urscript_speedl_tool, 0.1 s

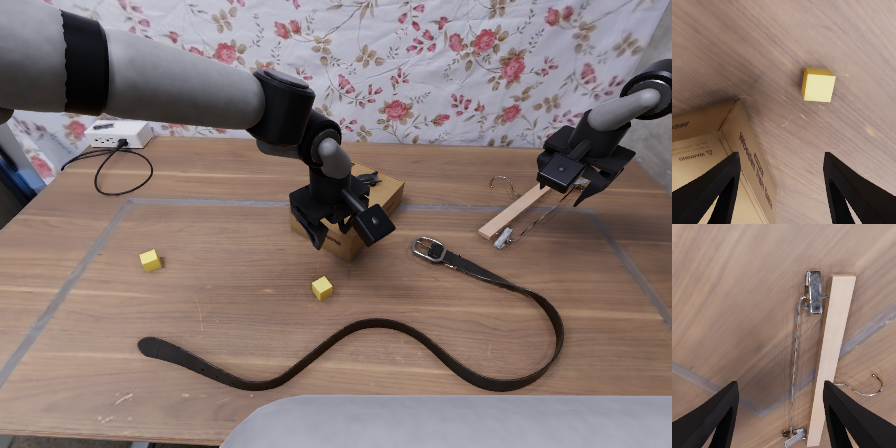R 384 352 430, 7 100 6, -64 0 77, 54. L -3 393 363, 0 100 -1, -77 -1 -64, 52. Base. Camera 503, 1 71 70, 100 -2 0

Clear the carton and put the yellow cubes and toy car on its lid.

speedl(in_tool([0.000, 0.000, 0.000, 0.00, 0.00, 0.00]), a=5) # right
rq_move(101) # right
speedl(in_tool([0.080, 0.116, 0.101, -0.04, 0.03, 0.22]), a=5) # left
rq_move(102) # left
set_base([0.000, 0.000, 0.00])
